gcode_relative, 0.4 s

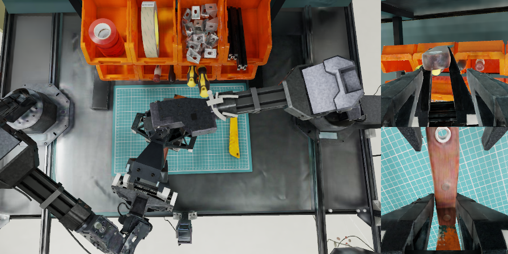R -100 46 151, -10 1 -100, 33 94 -2, 20. L -165 72 165, 86 -28 -42, 32 95 3, 42. Camera -179 0 798, 17 -3 -99, -1 -100 3

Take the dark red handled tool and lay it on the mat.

T1 G91 G1 X-2.6 Y-74.0 Z-30.8 A-0.6 B-2.6 C9.8 S0.1
T2 G91 G1 X52.2 Y30.0 Z18.8 A4.6 B14.5 C9.1 S41.9
